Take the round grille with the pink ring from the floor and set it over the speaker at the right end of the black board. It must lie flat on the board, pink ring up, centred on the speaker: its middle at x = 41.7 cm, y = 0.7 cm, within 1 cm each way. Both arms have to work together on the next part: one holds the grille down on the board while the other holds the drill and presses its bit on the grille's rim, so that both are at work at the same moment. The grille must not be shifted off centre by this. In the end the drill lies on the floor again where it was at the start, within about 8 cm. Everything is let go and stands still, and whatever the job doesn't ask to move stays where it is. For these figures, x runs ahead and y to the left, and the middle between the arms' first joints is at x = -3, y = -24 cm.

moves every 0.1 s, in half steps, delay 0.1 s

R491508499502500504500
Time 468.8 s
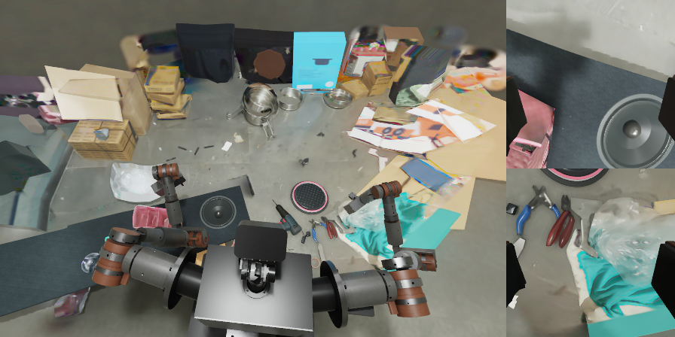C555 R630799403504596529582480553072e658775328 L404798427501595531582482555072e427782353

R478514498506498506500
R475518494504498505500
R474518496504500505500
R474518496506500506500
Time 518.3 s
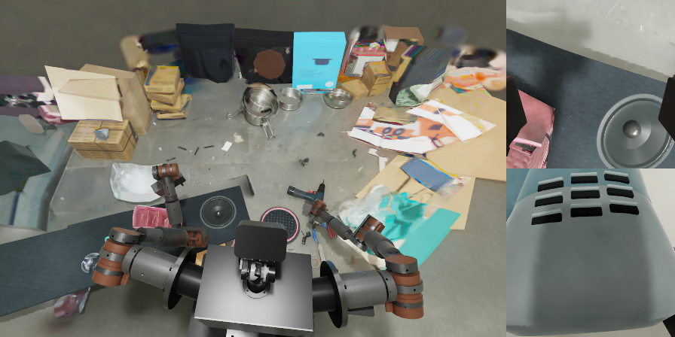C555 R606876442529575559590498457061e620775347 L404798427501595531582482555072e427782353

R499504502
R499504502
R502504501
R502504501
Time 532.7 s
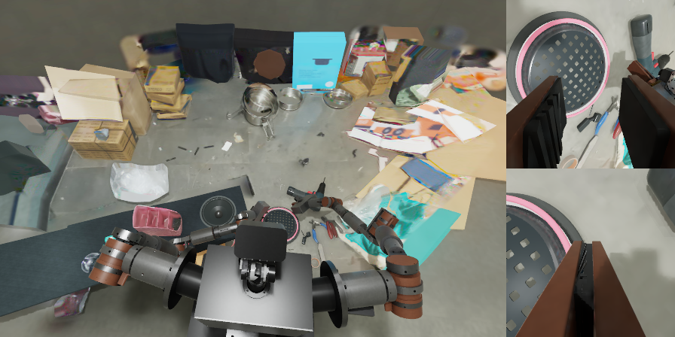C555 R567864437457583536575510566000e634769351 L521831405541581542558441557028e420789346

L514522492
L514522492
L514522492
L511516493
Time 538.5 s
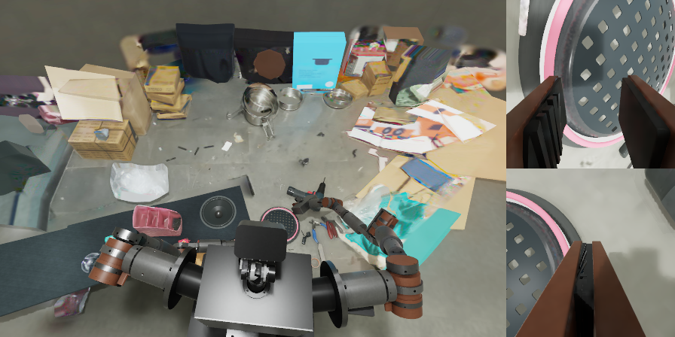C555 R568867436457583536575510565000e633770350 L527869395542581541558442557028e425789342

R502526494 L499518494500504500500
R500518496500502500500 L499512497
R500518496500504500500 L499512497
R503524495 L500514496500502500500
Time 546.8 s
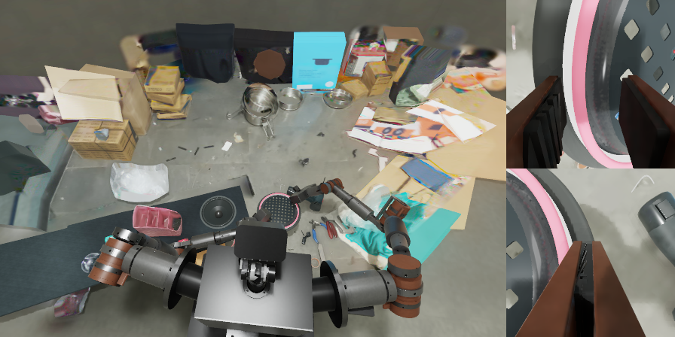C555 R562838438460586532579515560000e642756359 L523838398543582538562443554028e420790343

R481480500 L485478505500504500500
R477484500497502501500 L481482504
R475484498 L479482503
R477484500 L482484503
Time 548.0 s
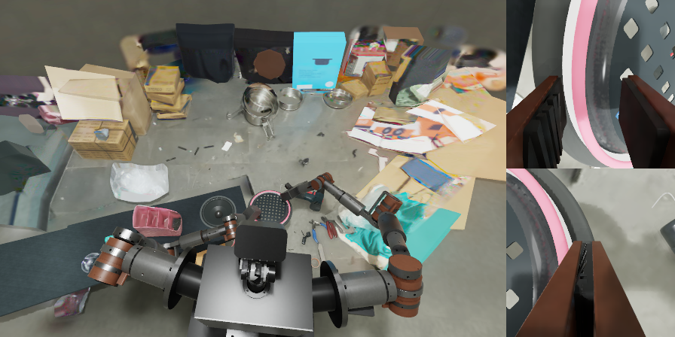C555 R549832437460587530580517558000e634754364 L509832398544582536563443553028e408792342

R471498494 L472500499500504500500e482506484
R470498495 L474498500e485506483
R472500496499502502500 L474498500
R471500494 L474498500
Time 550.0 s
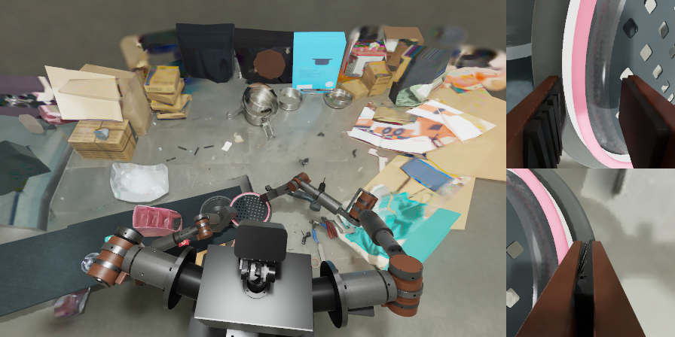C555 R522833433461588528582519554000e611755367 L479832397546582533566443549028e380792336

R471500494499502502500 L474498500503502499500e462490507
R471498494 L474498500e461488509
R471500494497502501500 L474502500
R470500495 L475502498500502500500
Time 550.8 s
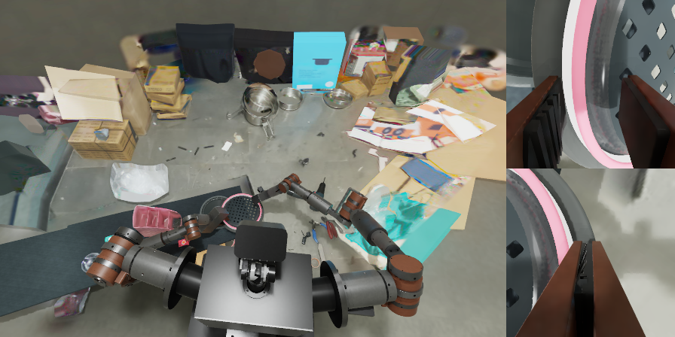C555 R511834431462588527583520552000e601754366 L468832396547582533567443548028e367789335

R477504495 L479502499
R478504493499502502500 L482504498
R480502494 L484504499
R482502495 L484504499500502500500
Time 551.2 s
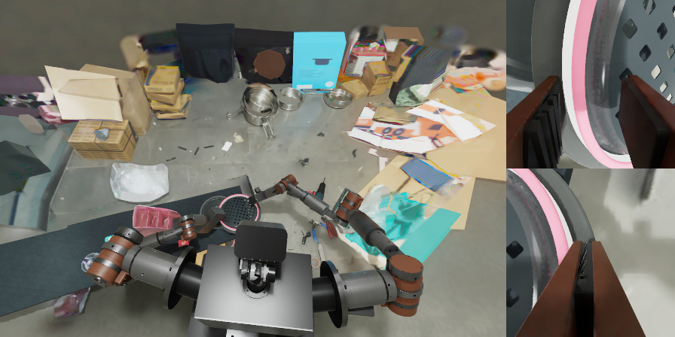C555 R507835431462588528583520551000e597754366 L464833396547582533567443548028e363787335

R486502496 L491502499
R489502495 L493502500
R488504497 L493504500e481490507
R488506497 L493506500e480488509
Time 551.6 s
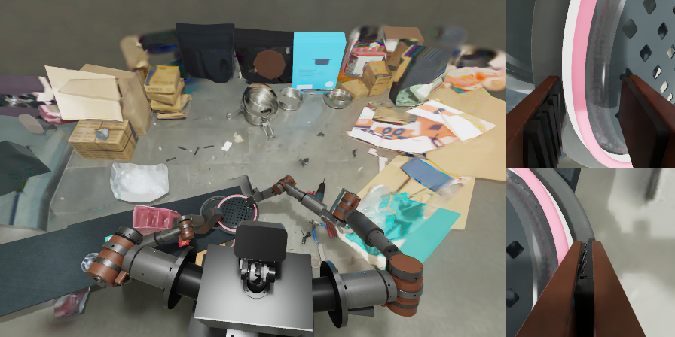C555 R505836430462588528583520551000e594754365 L461834396547582532567443548028e360786335

R489506495 L491504499
R490504496 L494504498
R490502496 L496504500
R492504497 L496504500
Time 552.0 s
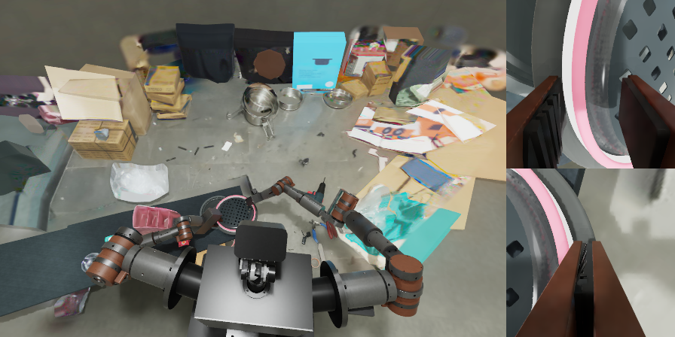C555 R503837430462588528583520551000e592754365 L459835395547582532567443548028e357784335

R494504498 L497504501
R492504497 L498504499e489492510
R495504497 L498502499e488490511
R495502497 L499502502
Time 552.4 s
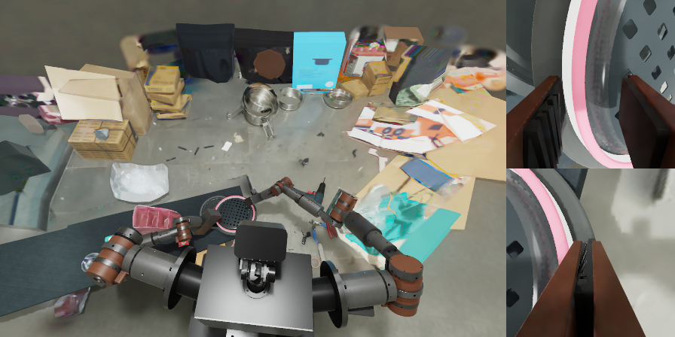C555 R502838430462588528583520551000e590754364 L458836395547582532567443548028e356783336

R495504497 L499502502
R494504498 L500502500
R494502498 L500502500
R497502498 L500502500
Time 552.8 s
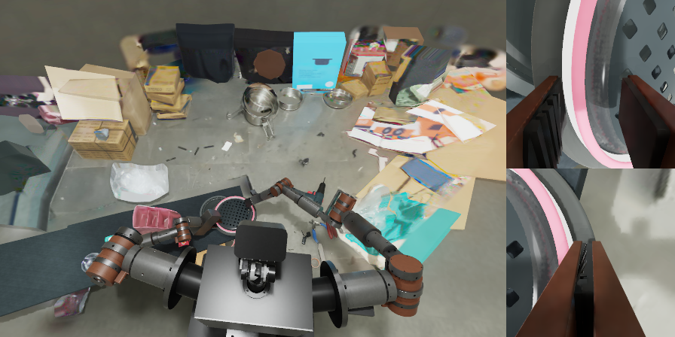C555 R502839429462588528583520551000e590754364 L458837395547582532567443547028e355783336

R498502499 L502502501
R497504498 L501502503e493492512
R497504498 L502504501e491492514
R497502498 L502504501
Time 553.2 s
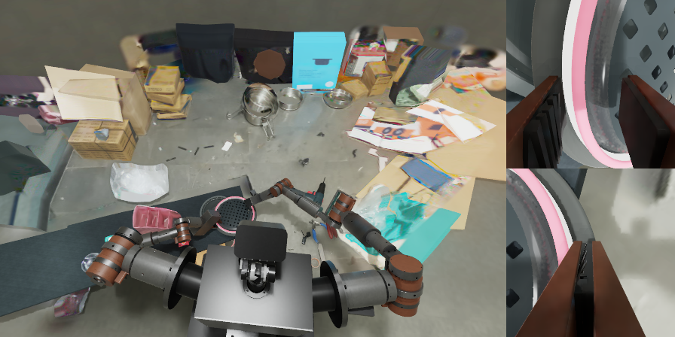C555 R502840429462588528583520551000e589754364 L458838395547582532567443548028e354782337

R497502498 L502502501
R498504499 L502502501
hold
hold
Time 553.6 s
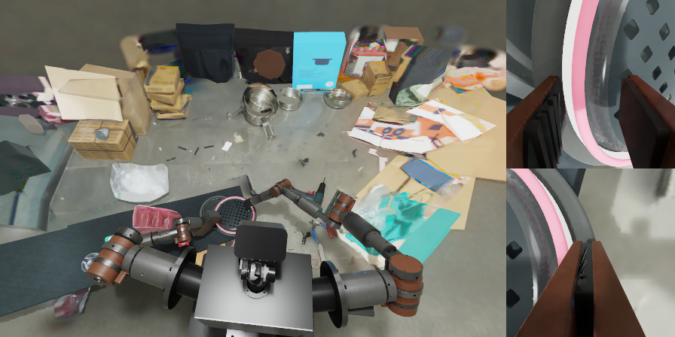C555 R502841429462588528583520551000e589754363 L458839395547582532567443547028e354782337

R497498498
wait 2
R508500503
R516500508
R520492506
R523486500
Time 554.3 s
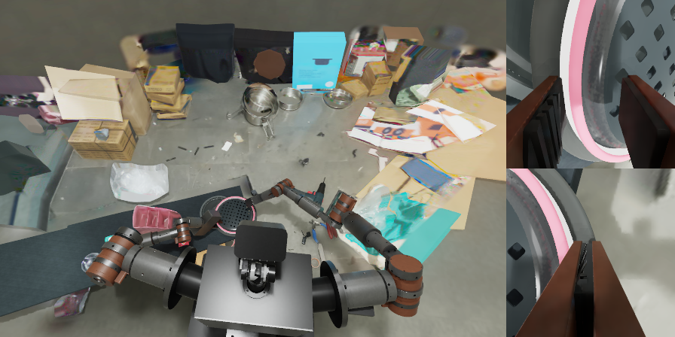C555 R503840430460588527583522551000e591755364 L459839395548582533567442547028e354782338

R521488501
R521486501 L497496498e490490512
R522482499 L497490498e486486515
R523482500 L496488500
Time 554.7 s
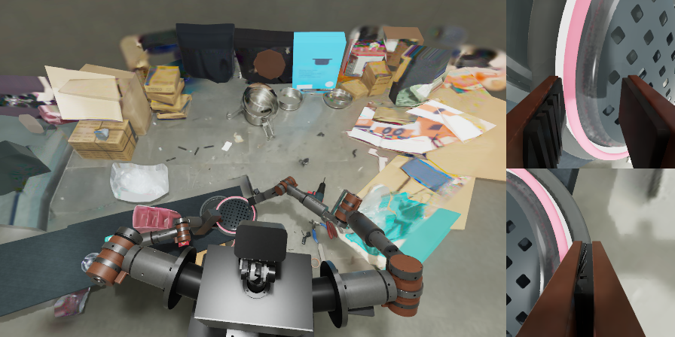C555 R506836430460587527583522551000e597755365 L459837396548581533566441547028e353781338

R517486499 L497492498
R515486498 L500490500
R515482495 L503486502
R518480495 L505486503
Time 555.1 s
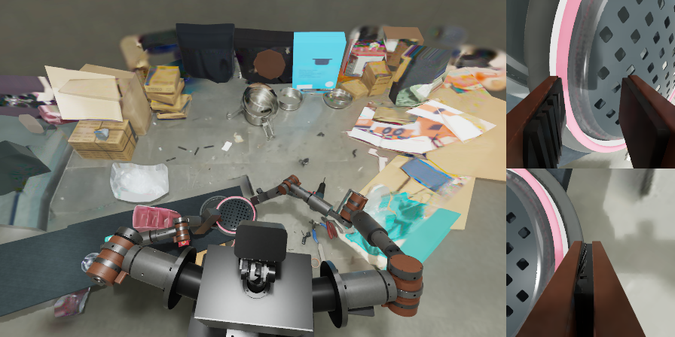C555 R510833429460587527583522551000e603755366 L459834396548581534566441546028e353780340

R518478495 L505486503
R518478495 L505484503e498492518
R517480496 L504486505e498492518
R508490498 L504488505
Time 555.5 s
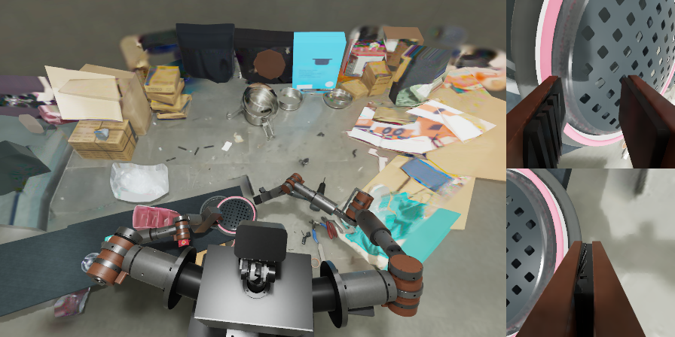C555 R513828427460587527583522551000e608755367 L460831397549581534566441547028e353780343

L505490503
L505492503
L503492502
L503492502
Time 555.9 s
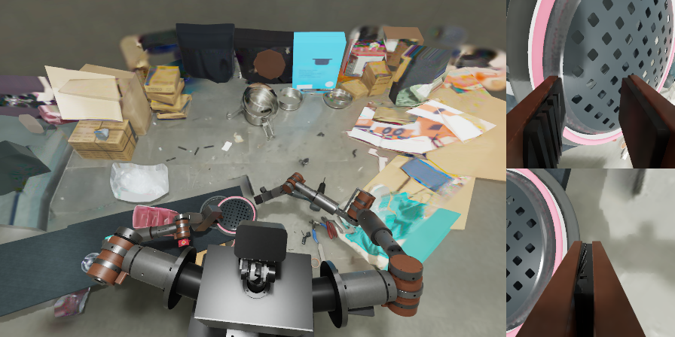C555 R514828427460587527583522551000e610754367 L460829398548581534566441546028e353779344

L503494502
L503494502
L503494502
L503496502
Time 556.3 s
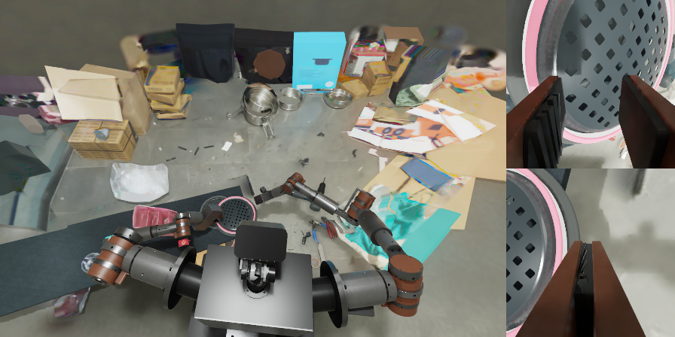C555 R514828427460587527583522551000e610754367 L461828398548581534566441546028e354779345

L502496501
L503496499
L502496501
L502496501
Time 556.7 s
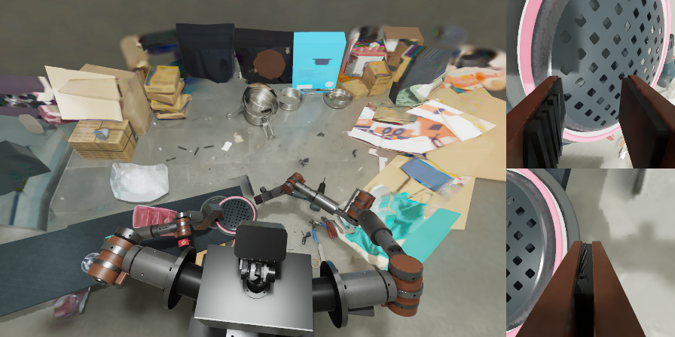C555 R514828427460587527583522551000e610754367 L462827398548581534566441546028e355779346

L502496501
L502498501
L502498501
L502496501
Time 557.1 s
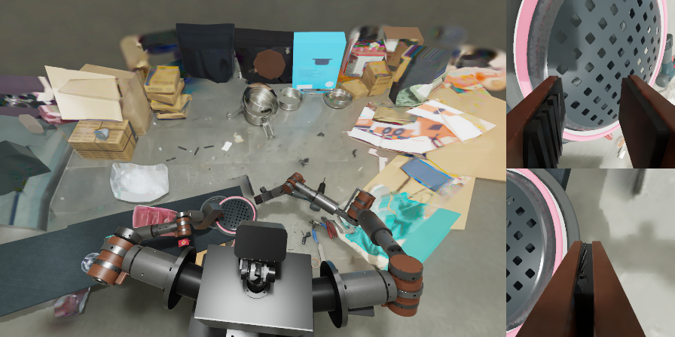C555 R514828427460587527583522551000e610754367 L462826399548581534566441546028e355779347

L503496502
L503496502
hold
hold
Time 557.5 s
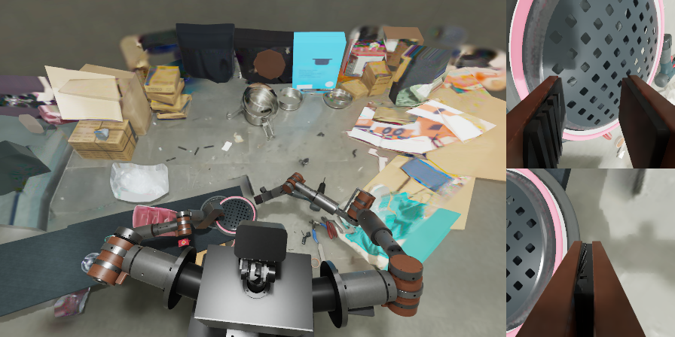C555 R514828427460587527583522551000e610754367 L462825399548581534566441546028e356779347

hold
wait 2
R512502500500504500540 L507500500499498502517
R525504502501508498540 L516502501496494502517
R528508504502508497540 L521502501495494504500
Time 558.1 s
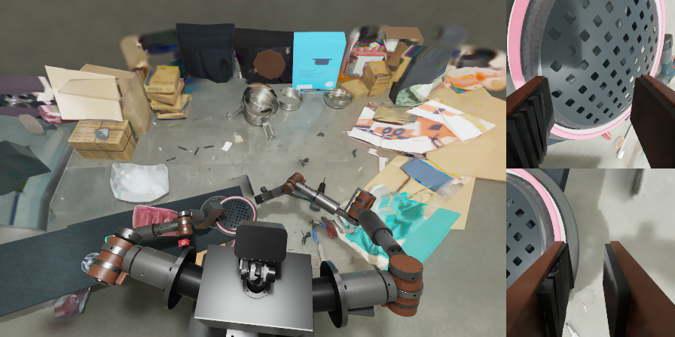C555 R516827427460587528584522549028e611754367 L464825399547582533566442548043e358780348

R527508503502508497532 L519500503495494504500
R528506501504508498518 L519498503494494501500
R528506501504508498500 L518500502496494502500
R528508501501508498500 L519502503495492504500e544520494
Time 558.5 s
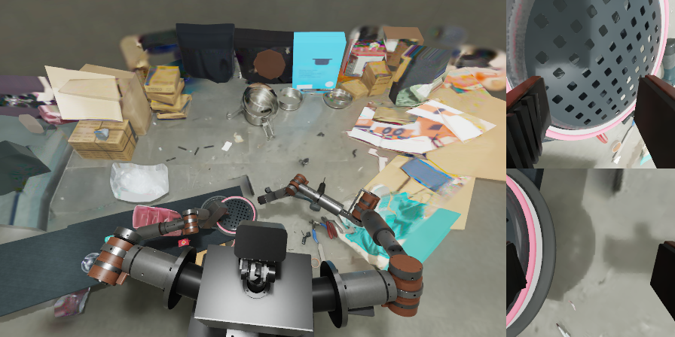C555 R522829428464587533588520544071e615755366 L467825399543584532565446553045e365783350

R521506501501506498500 L516500501496494502500e539518491
R522506502503506499500 L517500499497496501500
R527506503503508499500 L518502502495494504500
R529508502502508497500 L519500503493492503500
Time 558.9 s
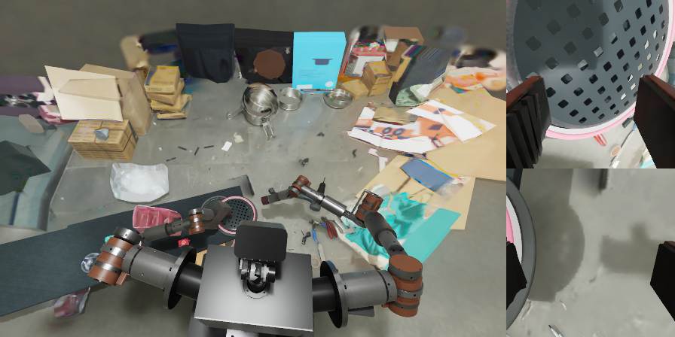C555 R528830428467587536591518538071e619756365 L471826399539587531563450559045e374786350

R527508503502508497500 L519500503494492501500
R528506501504508498500 L518500502495494504500e545514493
R528506501503508499500 L521500501495494504500e548514492
R528508501501508498500 L523500500494492501500
